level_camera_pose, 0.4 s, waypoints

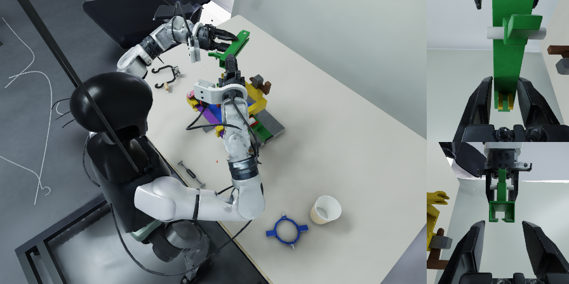R 45 460 509, -4 1 100, -3 -100 1, 40. L 55 463 589, 93 -3 -37, 3 100 -1, 26. Camera 824, 0 85 52, 100 0 0
R511615377496501600497400501040 L514616397593497463503600499026

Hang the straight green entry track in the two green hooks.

R511615385496500600497400500041 L514616397593497463503600499000
